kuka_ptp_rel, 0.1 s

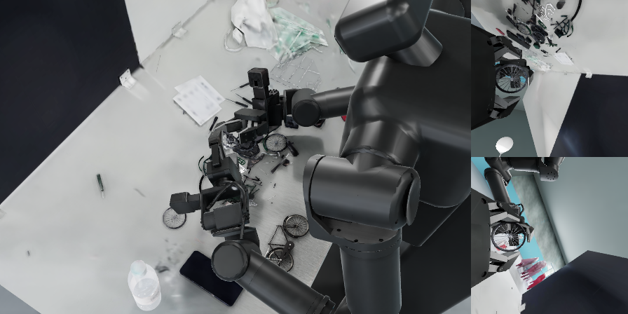R joints 4 -19 28 -92 -45 -7 61, 322 22 233, 19 91 38, 93 -3 -38, 67. L joints 20 19 -2 -113 134 46 27, 324 40 222, 47 -88 -11, 37 8 92, 83. Camera 28 559 1071, 25 -49 -84, -89 -46 0

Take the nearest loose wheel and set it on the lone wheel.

R: PTP_REL {A1 0.04, A2 -0.22, A3 0.18, A4 0.00, A5 -0.12, A6 -0.20, A7 -0.21}
R: GRIP(60.5)
L: PTP_REL {A1 -0.14, A2 0.10, A3 -0.13, A4 0.00, A5 0.29, A6 -0.15, A7 0.26}
L: GRIP(77.6)
